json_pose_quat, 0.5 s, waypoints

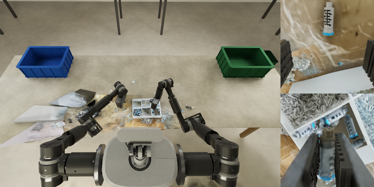R 528 -132 101, -7 9 -99, 90 -43 -11, 11. L 565 145 79, -1 -5 -100, 96 -27 1, 57. Camera -146 1 1275, 57 -1 -82, 0 -100 1
{"right": {"position": [0.528, -0.132, 0.101], "rotation": [0.058, -0.846, -0.530, 0.007], "gripper": 0.011}, "left": {"position": [0.565, 0.145, 0.079], "rotation": [0.018, 0.797, 0.603, -0.019], "gripper": 0.057}}

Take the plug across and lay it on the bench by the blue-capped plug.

{"right": {"position": [0.537, -0.067, 0.123], "rotation": [0.213, -0.938, -0.273, 0.018], "gripper": 0.000}, "left": {"position": [0.544, 0.066, 0.154], "rotation": [0.206, 0.672, 0.689, -0.176], "gripper": 0.055}}
